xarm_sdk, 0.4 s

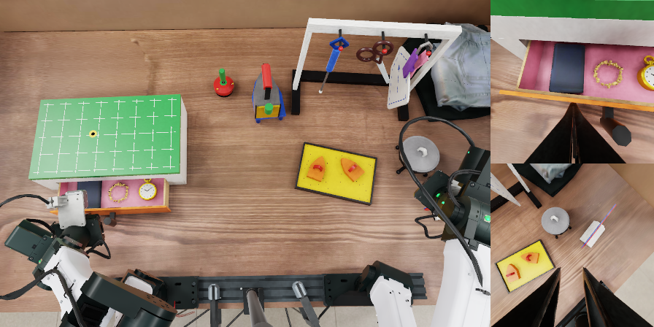R 185 -363 209, 36 -35 -87, -69 -72 0, 30. L 179 415 54, 59 12 -80, 13 -99 -5, 0. Camera 25 35 903, 32 0 -95, -2 -100 0
right.set_servo_cartesian([185.0, -363.3, 209.3, 179.9, -30.0, -43.7])
right.set_gripper_position(268)
left.set_servo_cartesian([178.9, 414.7, 53.6, -176.6, -37.1, 5.4])
left.set_gripper_position(0)

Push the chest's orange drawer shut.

right.set_servo_cartesian([185.3, -363.3, 209.5, 180.0, -30.0, -43.7])
right.set_gripper_position(264)
left.set_servo_cartesian([221.0, 414.1, 47.3, -180.6, -35.5, 12.0])
